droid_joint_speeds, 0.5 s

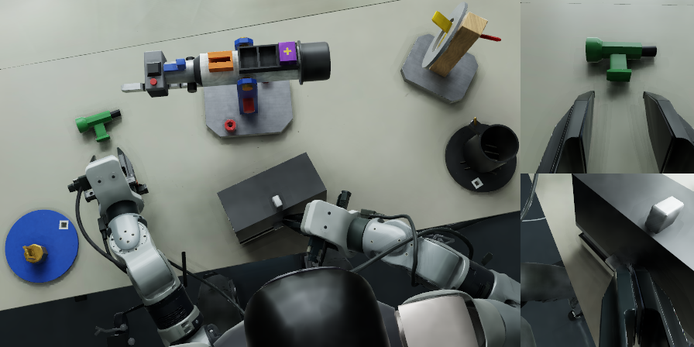R joints 6 -49 25 -55 29 44 15, 171 -23 56, 40 74 -53, 88 -48 -1, 0. L joints -7 -1 19 -21 12 42 -14, 339 236 28, 90 17 -39, 15 -99 -8, 34. Camera 77 42 933, 20 -4 -98, -21 -98 0

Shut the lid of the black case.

[0.19, 0.03, 0.16, 0.18, -0.21, -0.34, -0.09, 1.00, 0.00, 0.00, 0.00, 0.00, 0.00, 0.00, 0.00, 0.58]
